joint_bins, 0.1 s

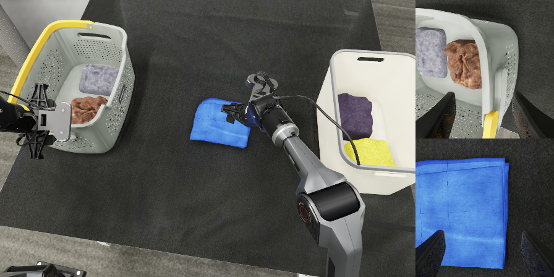R joints 29 122 -104 -9 48 37, 494 -109 98, 42 13 -90, -7 -98 -18, 71. L joints 14 79 -69 -11 58 101, 340 345 232, 44 -8 -89, -90 -5 -44, 51. Camera -15 -58 922, 46 6 -89, 12 -99 0

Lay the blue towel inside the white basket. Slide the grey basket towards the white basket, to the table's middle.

127 132 129 128 122 127 167 128 135 125 128 131 127 120
